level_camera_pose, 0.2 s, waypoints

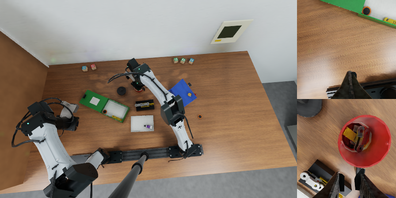R -67 765 378, -12 98 17, 66 -5 75, 27. L -399 682 115, 3 98 20, 99 0 -12, 0. Camera 896, -1 94 34, 100 1 0
R483691345488598517566495575027 L400671279503598520599500488000

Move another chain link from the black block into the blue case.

R485689339490598516548490587033
